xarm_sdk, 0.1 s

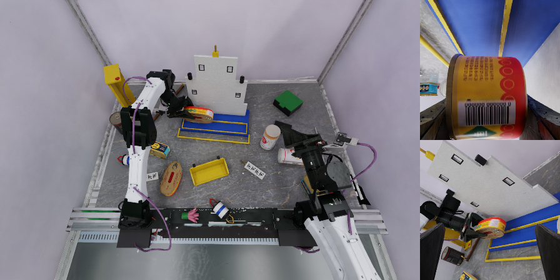R 247 -234 272, 98 15 13, 19 -58 -79, 83. L 466 132 84, -8 -45 -89, 99 -14 -2, 43. Camera -108 16 857, 49 3 -87, 1 -100 -3
right.set_servo_cartesian([246.7, -234.0, 272.2, -80.8, -37.0, -86.9])
right.set_gripper_position(842)
left.set_servo_cartesian([466.1, 131.9, 84.4, -178.7, 27.5, 82.7])
left.set_gripper_position(438)

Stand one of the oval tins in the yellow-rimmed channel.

right.set_servo_cartesian([246.6, -234.1, 270.8, -81.3, -36.9, -86.6])
right.set_gripper_position(849)
left.set_servo_cartesian([459.6, 132.1, 82.1, -175.9, 28.5, 84.5])
left.set_gripper_position(0)
